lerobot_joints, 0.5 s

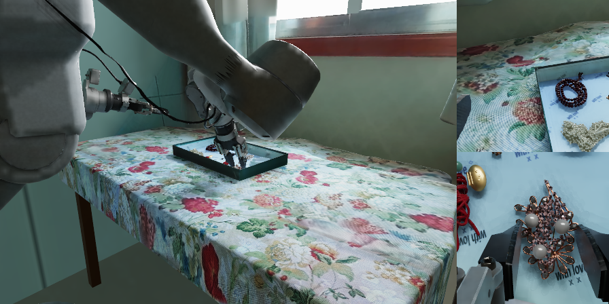R joints -22 54 -38 104 103 -32 67, 496 -65 16, 46 8 -89, 17 -99 0, 39. L joints 101 -64 -28 -128 -19 7 -9, 425 219 163, 96 -12 -24, -13 -99 -3, 100. Camera -150 -669 327, 68 68 -29, 71 -71 0
{"right_j1.pos": -21.9, "right_j2.pos": 53.9, "right_j3.pos": -37.7, "right_j4.pos": 104.4, "right_j5.pos": 103.1, "right_j6.pos": -32.3, "right_j7.pos": 66.7, "right_grip.pos": 39, "left_j1.pos": 100.8, "left_j2.pos": -63.7, "left_j3.pos": -27.6, "left_j4.pos": -127.9, "left_j5.pos": -18.8, "left_j6.pos": 6.7, "left_j7.pos": -9.0, "left_grip.pos": 100}

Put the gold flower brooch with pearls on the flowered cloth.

{"right_j1.pos": -15.2, "right_j2.pos": 48.7, "right_j3.pos": -39.8, "right_j4.pos": 112.7, "right_j5.pos": 113.0, "right_j6.pos": -30.4, "right_j7.pos": 72.4, "right_grip.pos": 0, "left_j1.pos": 100.8, "left_j2.pos": -63.7, "left_j3.pos": -27.6, "left_j4.pos": -127.9, "left_j5.pos": -18.8, "left_j6.pos": 6.7, "left_j7.pos": -9.0, "left_grip.pos": 100}
